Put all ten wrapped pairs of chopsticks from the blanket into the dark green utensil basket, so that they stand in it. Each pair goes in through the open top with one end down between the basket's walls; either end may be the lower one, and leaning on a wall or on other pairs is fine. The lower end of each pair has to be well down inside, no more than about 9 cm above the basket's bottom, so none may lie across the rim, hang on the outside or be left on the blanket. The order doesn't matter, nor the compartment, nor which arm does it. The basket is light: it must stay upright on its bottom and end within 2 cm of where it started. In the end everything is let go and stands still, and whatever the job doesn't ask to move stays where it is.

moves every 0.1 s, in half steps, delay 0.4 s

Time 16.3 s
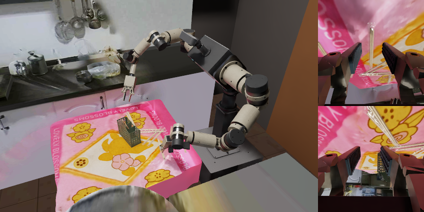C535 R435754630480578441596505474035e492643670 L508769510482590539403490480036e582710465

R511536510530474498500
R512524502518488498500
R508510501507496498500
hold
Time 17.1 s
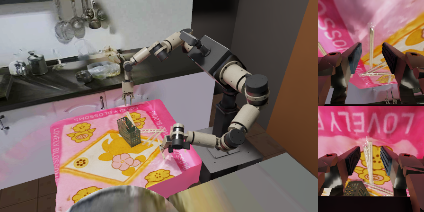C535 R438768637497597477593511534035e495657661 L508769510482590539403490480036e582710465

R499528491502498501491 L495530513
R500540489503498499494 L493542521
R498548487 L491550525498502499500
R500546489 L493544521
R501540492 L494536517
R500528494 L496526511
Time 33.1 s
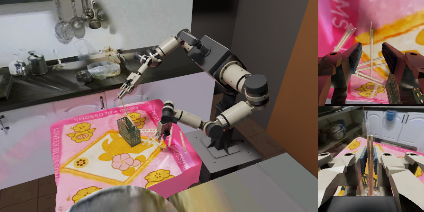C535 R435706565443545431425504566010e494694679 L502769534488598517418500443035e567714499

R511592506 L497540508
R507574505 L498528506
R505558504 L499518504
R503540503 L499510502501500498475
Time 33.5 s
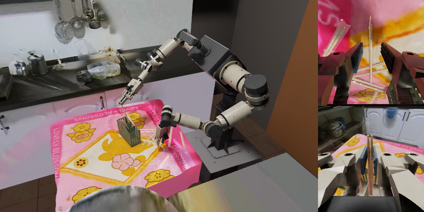C535 R436719566443544431425504566010e496701681 L500778536487598517418500443031e568716502

R503524503 L500504500501500498475
R502510501 L500500500500500500486
hold
hold
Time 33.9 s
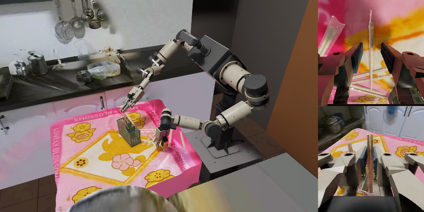C535 R437734567443544431425504566010e500708683 L499784537488598517418500443026e568717503

hold
hold
hold
L496486499497506501500
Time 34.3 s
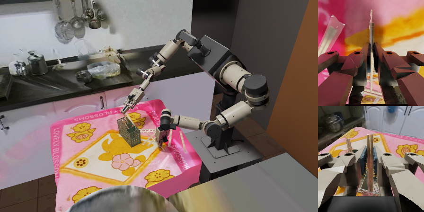C535 R437736567443545431425504566010e501709684 L499784537488598518418500443004e568716503

L492472497496514505500
L480442497489530513500
L469418498481544519500
L456402504472554526500
L447390507466560530500
L442390509462560531500
L438394512457558532500e460434501
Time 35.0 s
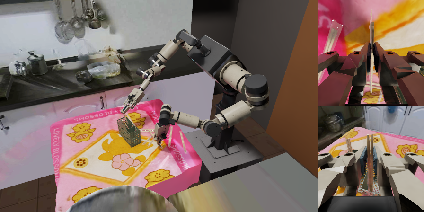C535 R437736567443545431425504566010e501709684 L497777536486598514411494454005e566714502

L466442507475530517500e476458496
L492486499494504504500
hold
hold
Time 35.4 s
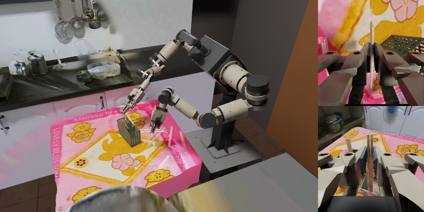C535 R437736567443545431425504566010e501709684 L484751538465594498407465508005e558703503

hold
hold
R500502500500500500513 L495492502497504501500
R500504500500500500513 L490486503492508504500
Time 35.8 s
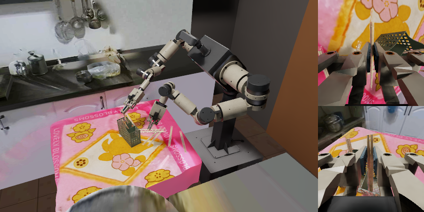C535 R437736567443545431425504566010e501709684 L482747538460592494409462518005e555698502

R506496506499502496509 L479468505482518509500
R514486514501502492500 L470454506476526513500
R536480523495510477500 L463444510469530515500
R558476533491520461500 L458436511464532517500
R575488533485528446515 L456434512462532516500
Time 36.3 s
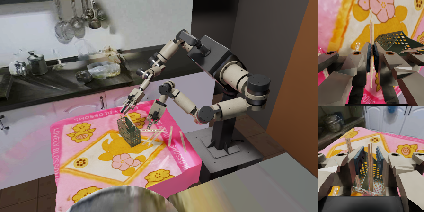C535 R438736567443545432425505566021e501709684 L480744539458590491411461525005e554697503

R589500531480536438515 L454436511461532514500
R591512526480540438509 L453438513461532514500
R589520519480542436500 L450438514459530515500
R590526517480546436500 L446442515459530515500
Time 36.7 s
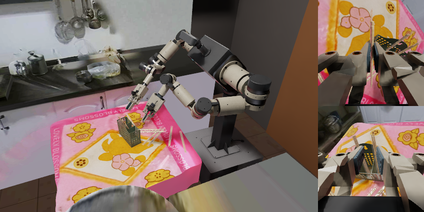C535 R448733573447556436437525573024e502711684 L471732540444581481425461554005e551689507

R590530517483550439500 L446446515459530515500
R588534514485552442500 L450456514463526515500e501506522
R586536513486554442500 L453464513468524514500e505520517
R587540512488554443500 L469486510480518510500
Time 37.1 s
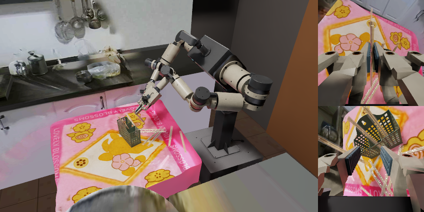C535 R468736579459570442485558580036e512717678 L460718543430567473446475580005e548681512

R586544509490556445500 L481498506490512509500
R584548508491558446500 L491500501496506505500
R586550509493560447500e561514496 Le507528511
R584552508495560449500e551514505 Le509532516
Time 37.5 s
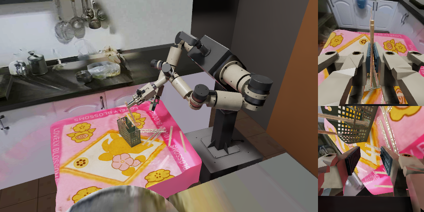C535 R488744583471580448546559566036e527722670 L449709546418551473465493593005e548680515

R578556508495560454500 L501506503
R570558506498554459500
R563556501498546463500
R539542499499530474500e510512519
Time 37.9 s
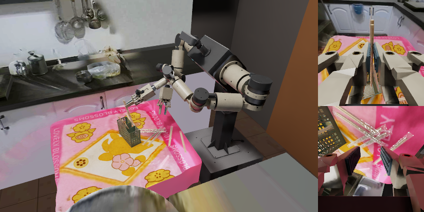C535 R506755585483587454590533529036e544726666 L447708546416547474469495595005e549684514

R522528499499516485500e481516523 Le507516511
R504514501499508496500 Le505516510
R502504501 L501504503
hold
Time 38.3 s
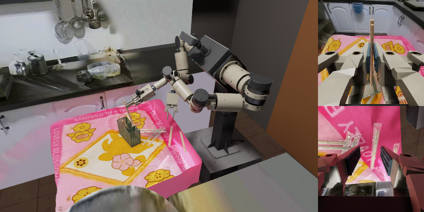C535 R519766586491590456599507493036e558727666 L447709546416547475469495595005e550685515

hold
hold
hold
hold
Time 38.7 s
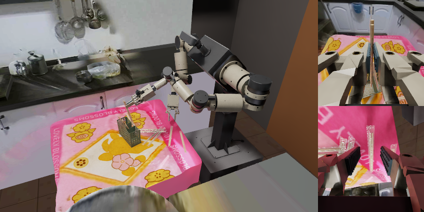C535 R522769586494590457599500485036e555729669 L447709547416548475469495595005e550687516

hold
hold
R498514493 L504510499
R499528485 L508522501
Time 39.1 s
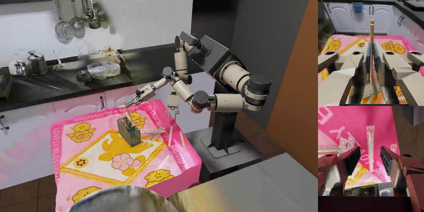C535 R522769586494590457599500485036e556729669 L447709547416547475469495595005e550688516

R500540481 L509554503
R498548476e488502504 L511582506
R498542480e485502505 L511590504
R497534484 L509590503
R498524489 L508574503e529552519
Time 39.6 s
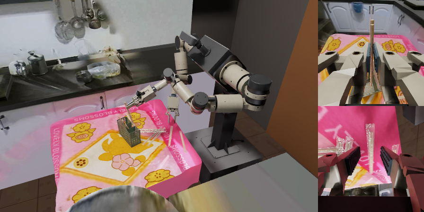C535 R522774584493590456599500486036e555729669 L448713547416547475469495595005e551690516

R498516493 L507558505e528548523
R499508496500500500473 L507542505
R500502500500500500473 L504524501
R500502500500500500483 L500510500
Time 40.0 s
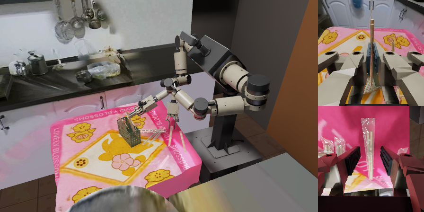C535 R521782579494590456599500485036e554729670 L450731548415547475469495595005e555700517

Le506506508
Le506506508
hold
hold
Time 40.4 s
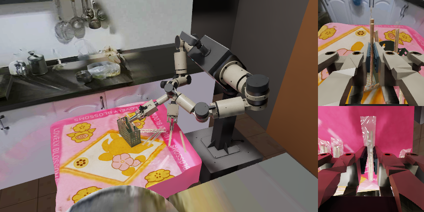C535 R521784579494590456599500485010e554729669 L451739548416547475469495595005e559706519

hold
R506498508 L500502500500500500518
R511496517 L500504500500500500518
R523494536500510500500 L510496501503498497512
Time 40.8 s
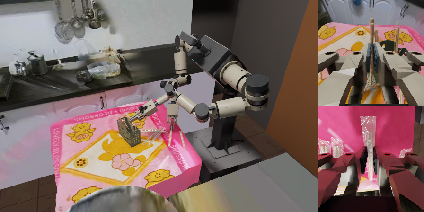C535 R521784579494590456599500485010e554729669 L451739548416547475469495595005e560707520

R535494552500518500500 L520488505506498494500
R545498565500526500500 L544482501518500485500e505508480
R550500575500534500500 L567480496529498478500e506510466
R551504567499526497500e622488539 L586494486542492472515
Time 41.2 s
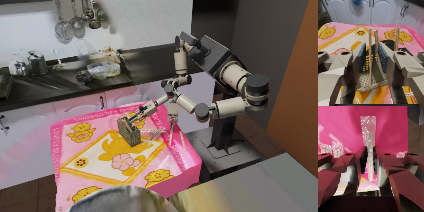C535 R523783582493590457599500484010e557730672 L452739548416548475468495595021e560707520

R543506558500518500500e623476531 L602504476552488467515
R532508541501512498500 L600514469552484465510
R520506522 L599524465553480464500
R507504509500500500507e537482498 L597530464549474462500e525522452
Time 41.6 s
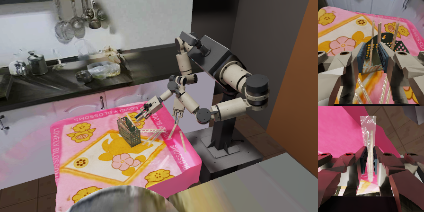C535 R532782596483590459593501464010e571734683 L464736548425563483465483592024e561709515

R502502501500500500507e536478487 L598536462546472461500e527520452
R504510499499502497505 L595540459541470461500
R500516500 L596544462537466460500
R499510502 L598546462534464459500
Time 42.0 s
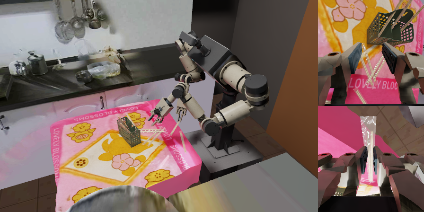C535 R537784604481590460591501458010e586731688 L487740542447585505445461574035e566714505

Re518488491 L597550464530462457500
R500500500500500500493e519486490 L599556467523458459500
R503500499500500500493 L598558469516456461500e558532467
L586554479508460467500e554528468
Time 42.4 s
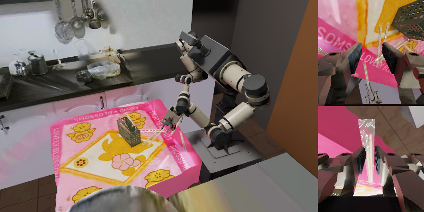C535 R538786604481590460590500457015e590729687 L510749534472593523418464544035e574720498

L574552482502464471500
L549538494498474482500
L527524501494486492500
L512510502499494497500
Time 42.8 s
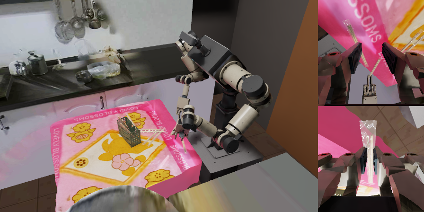C535 R538786604481590460590500457010e592727686 L531761527492594533401488510035e584727493

Le503500491
Le500498489
hold
hold
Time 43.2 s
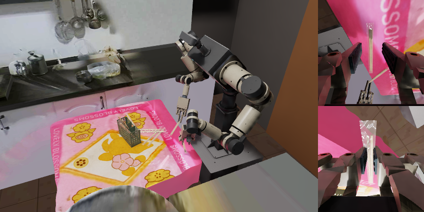C535 R538786604481590460590500457010e592727686 L541768526498595530400500493035e591731493

hold
hold
hold
R492488497501494504500 L501516504
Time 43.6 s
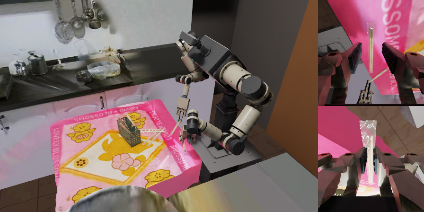C535 R538786604481590460590500457010e592727685 L541768526497595530400500493035e592732492

R486478493502488507500 L500532511
R467456484504474514500 L500544517
R450438478505462523500 L500550519499500497500
R437430474508458531500 L500544517e513506500
R430424471511454534500e387520466 L501538515e512506496
R424424469512452532500e370514465 L502528507
R418428473513452534500 L502518505
